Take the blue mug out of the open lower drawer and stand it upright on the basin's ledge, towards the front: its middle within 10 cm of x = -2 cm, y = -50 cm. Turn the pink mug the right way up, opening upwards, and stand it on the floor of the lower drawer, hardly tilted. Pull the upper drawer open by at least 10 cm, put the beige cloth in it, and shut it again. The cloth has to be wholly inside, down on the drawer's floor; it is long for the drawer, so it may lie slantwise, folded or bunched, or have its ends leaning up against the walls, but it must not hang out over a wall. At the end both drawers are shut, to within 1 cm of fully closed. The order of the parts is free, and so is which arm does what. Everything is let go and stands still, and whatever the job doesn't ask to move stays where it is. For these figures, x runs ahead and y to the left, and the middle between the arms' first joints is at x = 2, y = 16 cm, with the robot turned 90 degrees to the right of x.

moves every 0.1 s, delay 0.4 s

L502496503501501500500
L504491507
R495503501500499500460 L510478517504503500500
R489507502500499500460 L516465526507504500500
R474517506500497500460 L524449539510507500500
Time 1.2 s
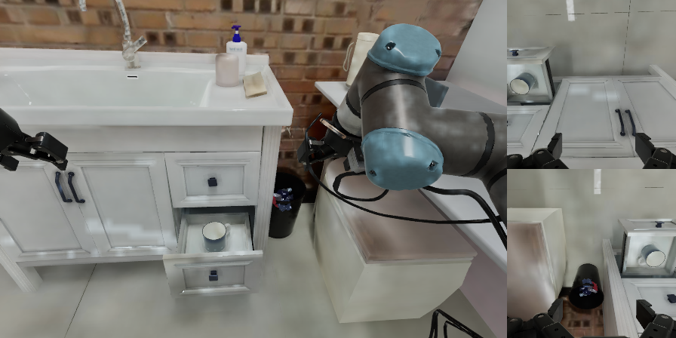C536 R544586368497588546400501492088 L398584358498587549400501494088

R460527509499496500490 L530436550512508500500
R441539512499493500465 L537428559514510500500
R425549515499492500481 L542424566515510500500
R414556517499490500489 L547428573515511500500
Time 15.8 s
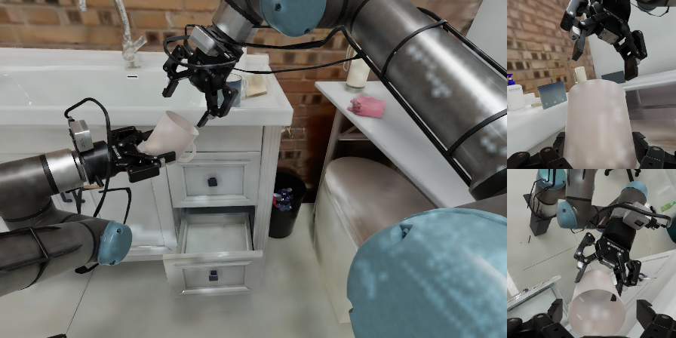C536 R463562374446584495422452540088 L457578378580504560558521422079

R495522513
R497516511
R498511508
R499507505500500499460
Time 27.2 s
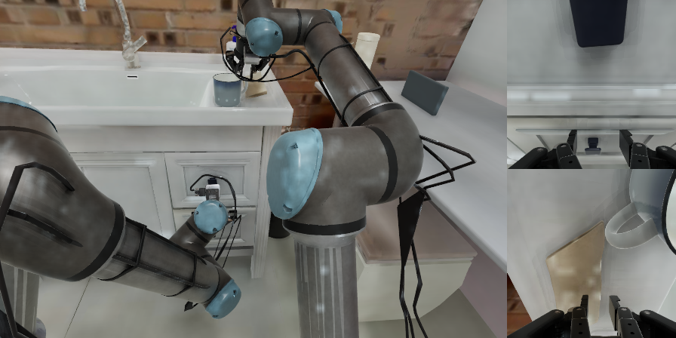C536 R497568471495584554400500491029 L477665408494571570600500509052

R500503501 L497405494504500500504
R500502501500500500488 L497424496503500500505
R500502500500500500492 L498441498502500500505
R500501500500500500492 L499462498501500500505
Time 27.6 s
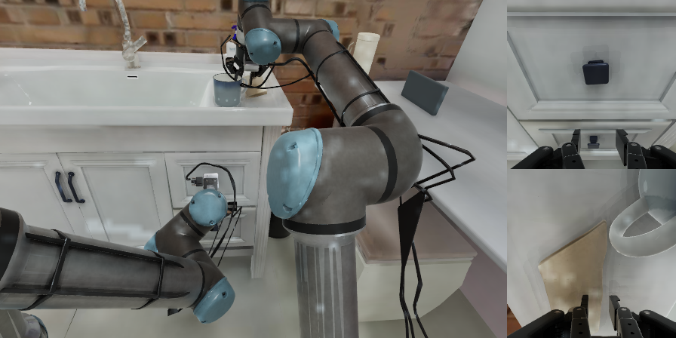C536 R497572472495584554400500491012 L476644402493569572600500509045

R500501500500500500492 L499477499
L500487499
L500493499
L500496500
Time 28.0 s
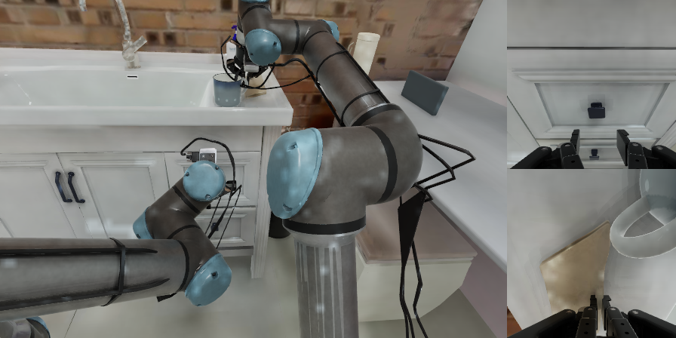C536 R497572472495584554400500491009 L476627401493567574600500509050

L500498500
hold
hold
hold
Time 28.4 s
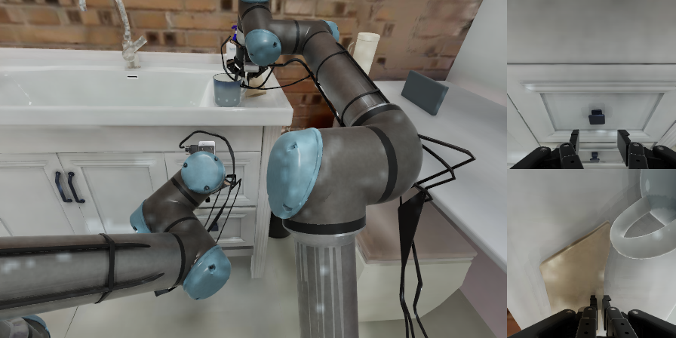C536 R497572472495584554400500491009 L475624401493567574600500509050

R502495500 L500503504500500500494
R504489500502500500492 L500507509500500500494
R509474498504500500492 L499514518500500500494
R514460497506500501492 L498521526
R520440487508499501492 L498523527
R523426477510498501492 L498523527
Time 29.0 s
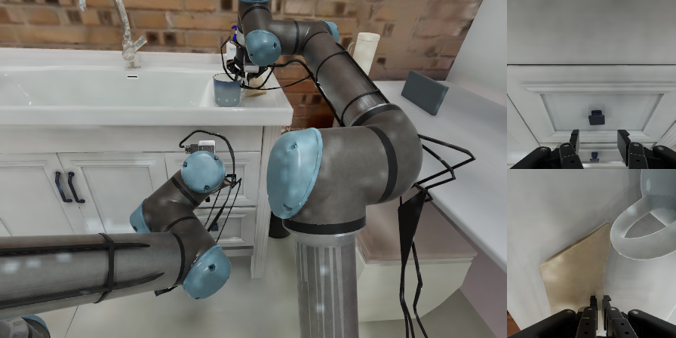C536 R497572472495584554400500491009 L475624401493567574600500509050

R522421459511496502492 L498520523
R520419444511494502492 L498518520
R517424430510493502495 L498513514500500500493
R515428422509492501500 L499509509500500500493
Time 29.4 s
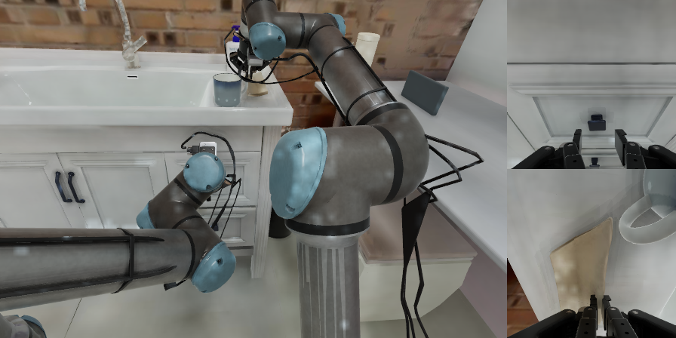C536 R501562471494581558400500490009 L475629407493567574600500509044

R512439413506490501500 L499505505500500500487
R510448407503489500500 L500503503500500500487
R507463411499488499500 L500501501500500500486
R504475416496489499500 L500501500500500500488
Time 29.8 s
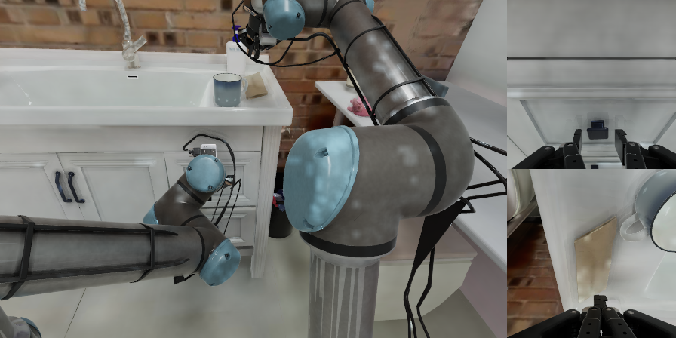C536 R506543457490576565401500486001 L475633412493567574600500509044

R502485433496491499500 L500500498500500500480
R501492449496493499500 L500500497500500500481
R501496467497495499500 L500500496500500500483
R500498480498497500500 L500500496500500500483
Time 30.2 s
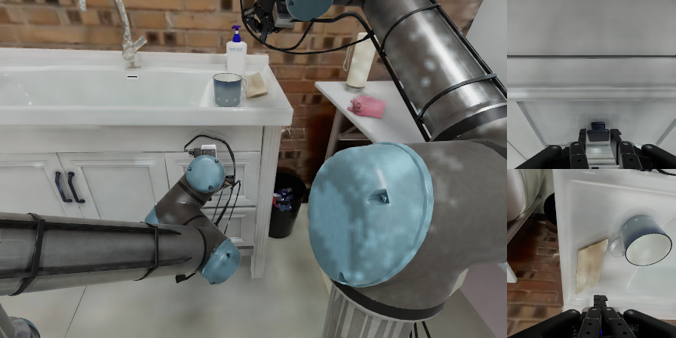C536 R508531436485574565403500477001 L475633412493567574600500509031

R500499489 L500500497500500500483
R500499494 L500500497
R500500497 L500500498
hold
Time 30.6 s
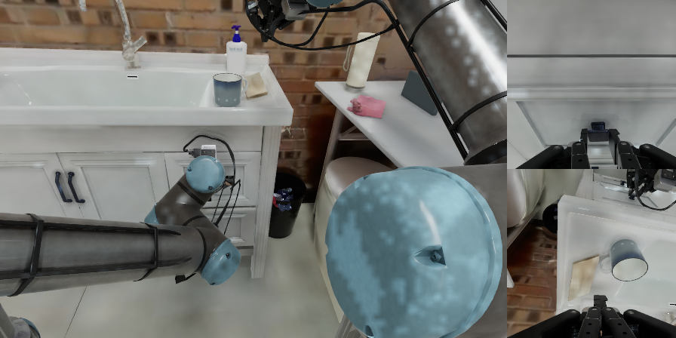C536 R508529424482576562404500471001 L475633412493567574600500509029

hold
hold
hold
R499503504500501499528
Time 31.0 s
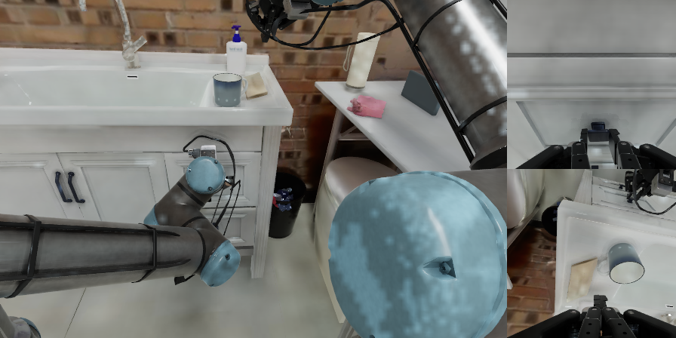C536 R508529423481577561404500471001 L475633411494567574600500509029

R497506508499502499528
R493515520498504499528
R489523532497506499527
R484535548496509499511
R480545561495512499500
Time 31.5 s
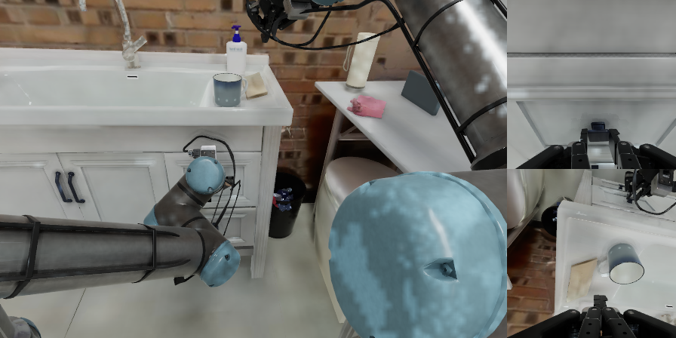C536 R508529423481577561404500471001 L475633411493567574600500509029

R478553570494513499500
R477558576493513498500
R480555572493511498500
R483551566494509499500
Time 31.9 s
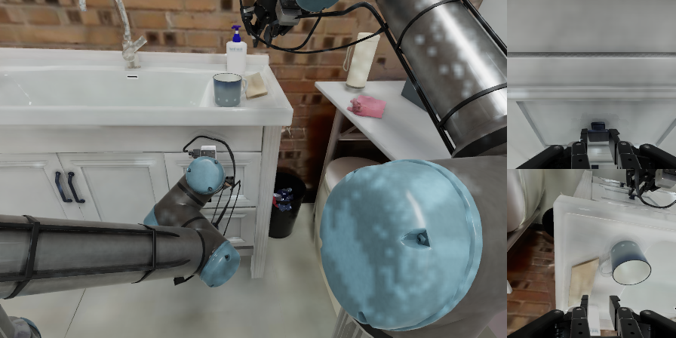C536 R505536431485579560403500476029 L475633411493567574600500509029

R487541552495506499500
R490532540496504499500
R493521526497503500500
R496513515
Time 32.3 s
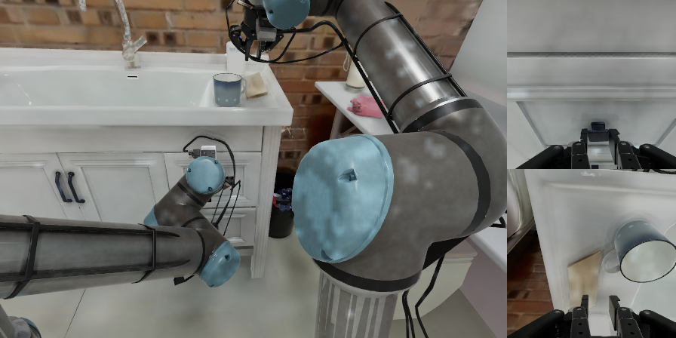C536 R501549449492582557401500486028 L475633411493567574600500509029

R497507508
R498504504
R499502502
R499501502
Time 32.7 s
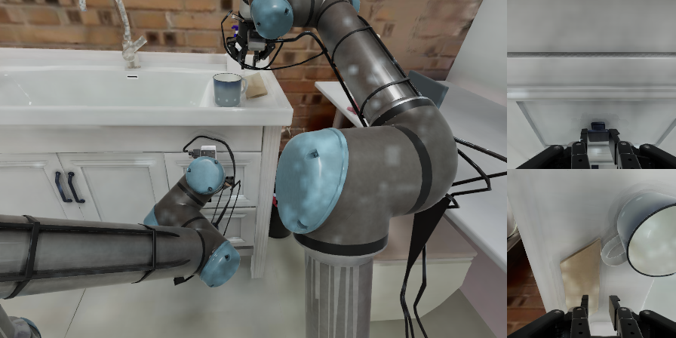C536 R499556458494584554401500490028 L475633411493567574600500509029

hold
hold
hold
hold
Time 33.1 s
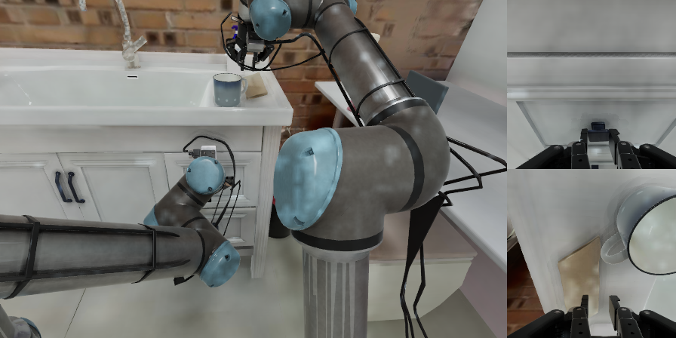C536 R499556459494584554400500490028 L475633411493567574600500509029

hold
hold
hold
hold
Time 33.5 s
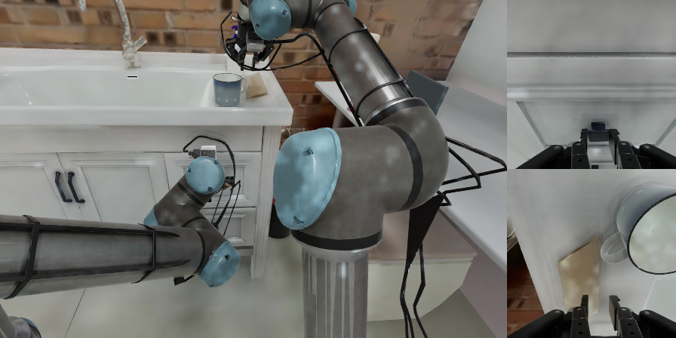C536 R498556459495584554400500490028 L475633411493567574600500509029

R499504503
R499507506
R498517516
R497526525
R497532528
R498534529
R499532524
R500530518
R500526513
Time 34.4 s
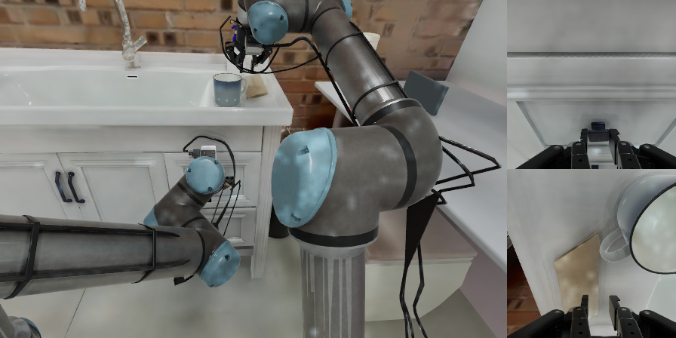C536 R497561463495584554400500490028 L475633411493567574600500509029

R500523509
R501516506500500500472
R501511503500500500472
R501506502500500500472
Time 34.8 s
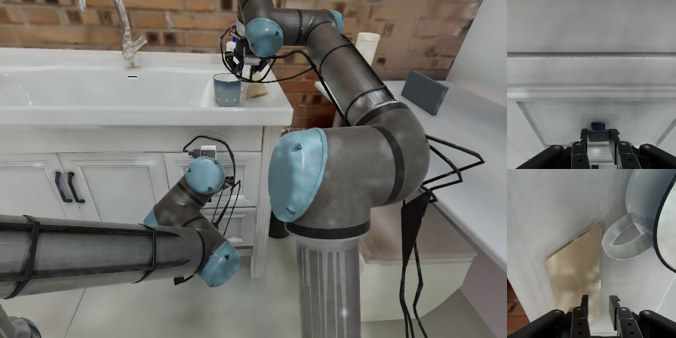C536 R497568468495584554400500491028 L475633411493567574600500509029

R501504501
R501502501500500500489
R501501501500500500492
R501500500500500500492
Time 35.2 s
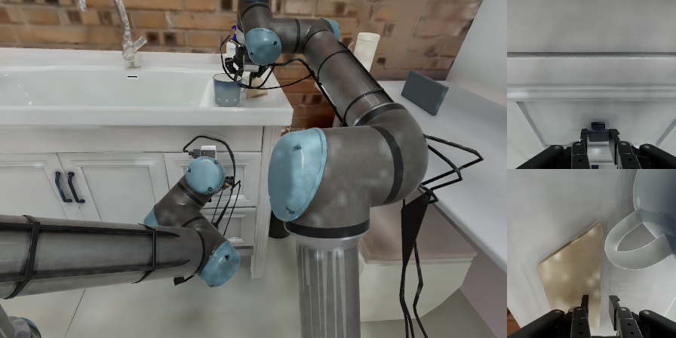C536 R497572470495584554400500491012 L475633411493567574600500509029

R501500500500500500492
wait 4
R506498501
R511496502
R517491503501500500492
R520486502
R518472498504500500492
R515460494505500500492
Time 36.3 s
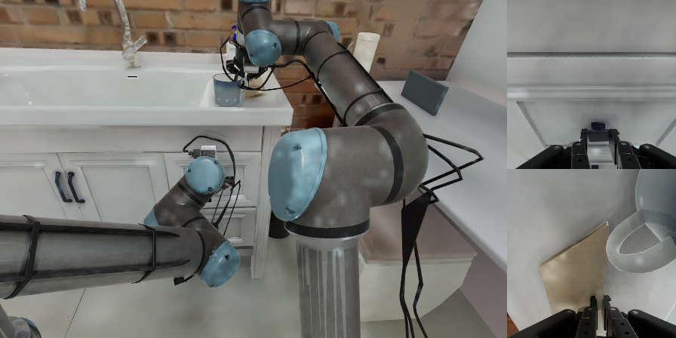C536 R498572470495584554400500491009 L475633411493567574600500509029

R511449488507499501492
R508442483508499501492
R508436471509497501492
R508432460510496501492
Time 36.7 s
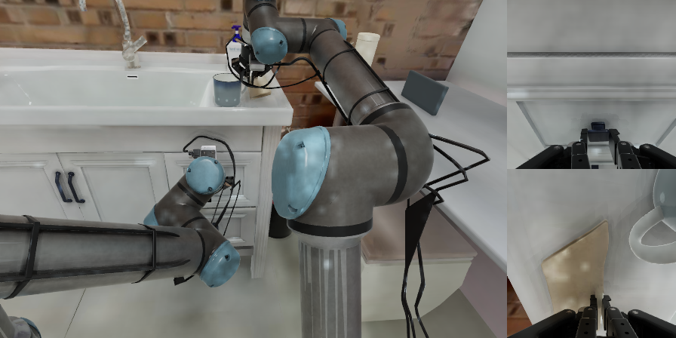C536 R502569470495583555400500491009 L475633411493567574600500509029

R510427444511494502492
R511425431511492502492
R510431417508490502492
R509437407505488501492
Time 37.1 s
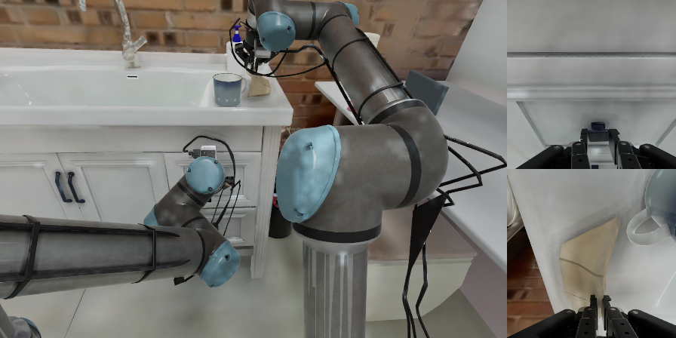C536 R504555465494580560401500489009 L475633411493567574600500509029

R506453407501488500492
R504467410498488499492
R502480427496490499492
R501488442496492499492
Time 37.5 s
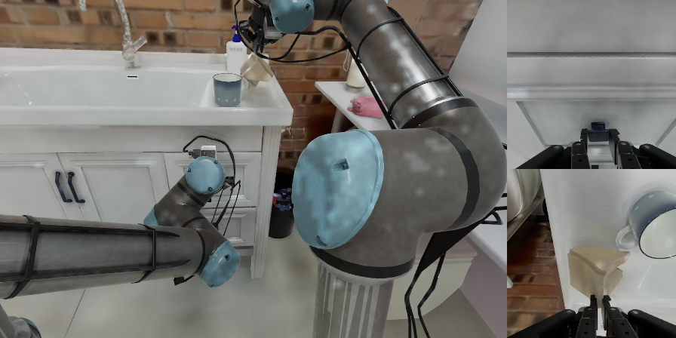C536 R506537449488574566402500482009 L475633411493567574600500509029

R500494462497495499492
R500496477498497500492
R500498487
R500499494
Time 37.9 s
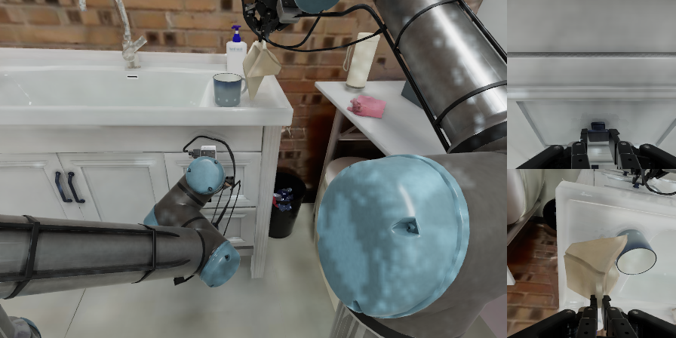C536 R507530429483576563404500473009 L475633411493567574600500509029

R500499497
R500499498
hold
hold
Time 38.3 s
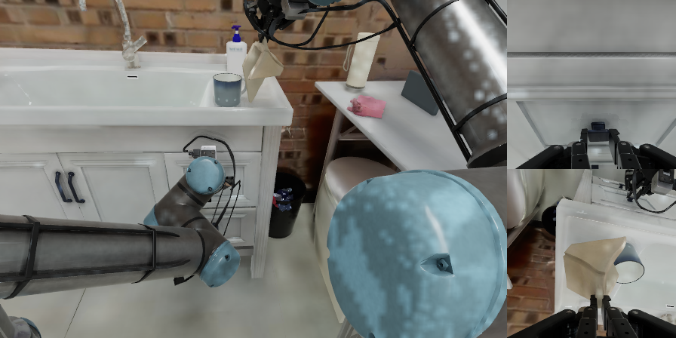C536 R507529423481577561404500471009 L475633411493567574600500509029

hold
hold
hold
hold
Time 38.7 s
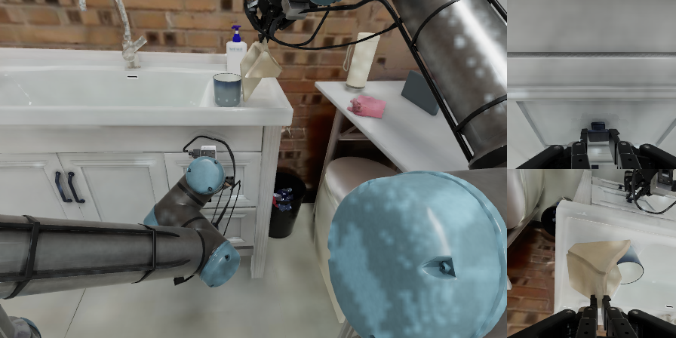C536 R507529423481577561404500471009 L475633411493567574600500509029

hold
hold
hold
hold
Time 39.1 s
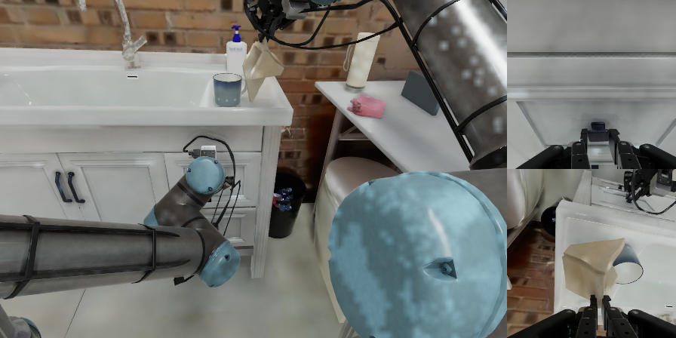C536 R507529423481577561404500471009 L475633411493567574600500509029

hold
hold
hold
hold
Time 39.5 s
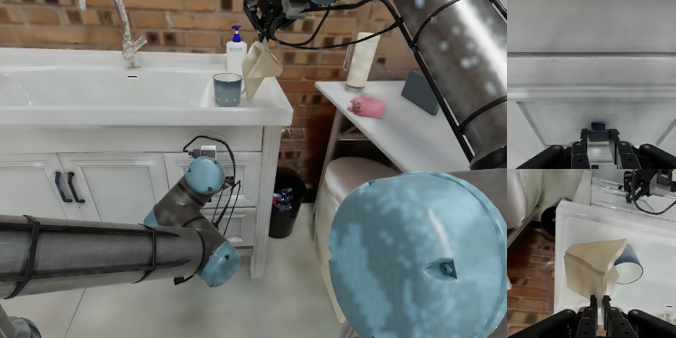C536 R507529423481577561404500471009 L475633411493567574600500509029

hold
hold
hold
hold
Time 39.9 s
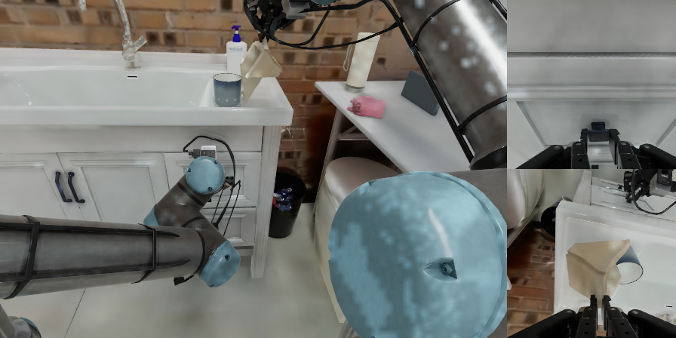C536 R507529423481577561404500471009 L475633411493567574600500509029

hold
hold
hold
hold
